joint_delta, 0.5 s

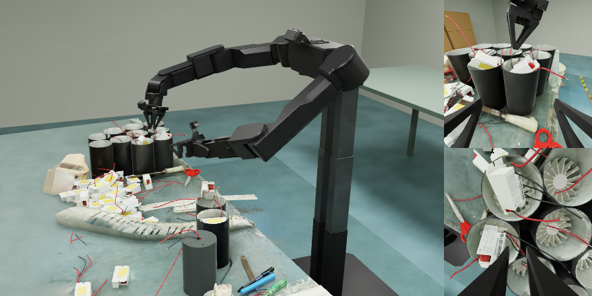R joints -71 51 84 -54 -75 35 57, 547 -395 193, 20 17 -97, 65 -76 0, 22. L joints 49 5 -94 58 57 9 14, 461 -255 150, 48 -87 -11, -87 -49 -1, 99. Camera 965 1698 866, -31 -89 -34, -94 33 0

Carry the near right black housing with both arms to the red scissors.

R502491508516507504508501 L494538498425497472532501
